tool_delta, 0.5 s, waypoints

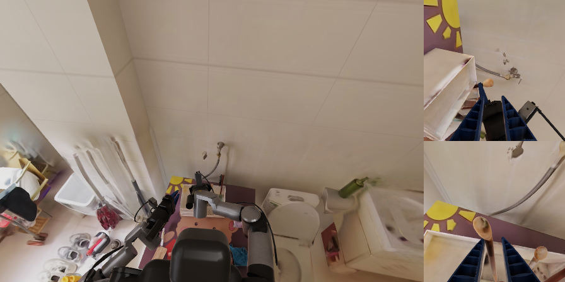R -41 1096 656, -5 64 77, 98 -10 15, 25. L -163 1029 558, 34 28 90, -6 -95 32, 25. Camera 1229, 2 73 68, 100 -3 0

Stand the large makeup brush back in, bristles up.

R502500492500501500502 L500500500500500500501
